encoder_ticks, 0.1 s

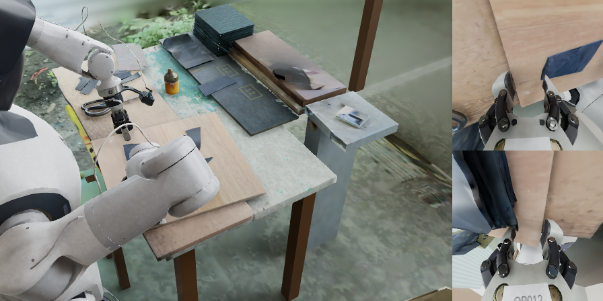R joints 27 -80 -43 -113 115 34 -5, 298 28 22, 4 27 -96, -16 -95 -27, 53. L joints -34 -23 70 -95 -30 -12 -45, 369 385 23, 8 -33 -94, -19 -93 31, 59. Camera 25 -836 1035, 38 65 -66, 86 -50 0
2355,1134,1555,762,3351,2433,1988,53,1660,1790,2844,965,1708,1914,1533,59

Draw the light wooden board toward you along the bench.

2358,1133,1551,767,3362,2434,1981,50,1658,1791,2843,961,1707,1914,1533,56
